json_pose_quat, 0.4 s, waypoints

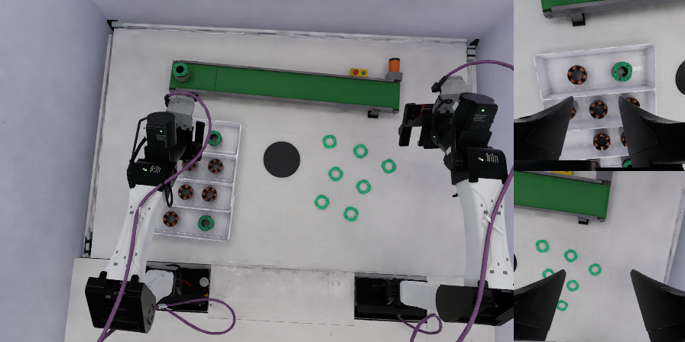R 418 -307 209, 63 4 -78, 9 -100 2, 93. L 378 275 136, 65 -10 -76, -15 -99 0, 66. Camera 159 77 1064, 15 1 -99, 5 -100 0
{"right": {"position": [0.418, -0.307, 0.209], "rotation": [0.007, -0.942, -0.044, -0.333], "gripper": 0.093}, "left": {"position": [0.378, 0.275, 0.136], "rotation": [0.025, 0.935, -0.073, 0.347], "gripper": 0.066}}

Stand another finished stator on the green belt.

{"left": {"position": [0.305, 0.255, 0.141], "rotation": [0.039, 0.932, -0.111, 0.343]}}
